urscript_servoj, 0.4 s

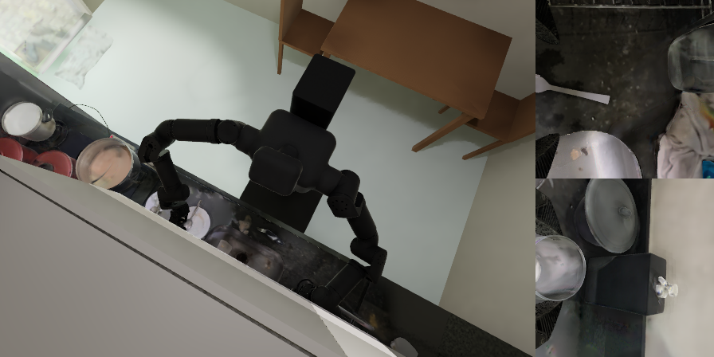R joints 111 -113 -70 -100 -88 -14 -29, 565 -322 94, 85 8 -52, 9 -100 0, 67. L joints -31 47 -27 -95 85 71 36, 495 289 49, 40 -7 -92, -19 -98 0, 95. Camera 280 71 1357, -22 -12 -97, -47 88 0
servoj([1.9456, -1.9758, -1.2265, -1.7468, -1.5305, -0.2530, -0.5002]) # right
rq_move(74) # right
servoj([-0.5403, 0.8237, -0.4760, -1.6519, 1.4886, 1.2416, 0.6319]) # left
rq_move(0) # left

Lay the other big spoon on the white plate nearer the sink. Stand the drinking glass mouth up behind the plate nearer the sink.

servoj([1.9455, -1.9740, -1.2268, -1.7492, -1.5321, -0.2486, -0.5002]) # right
rq_move(1) # right
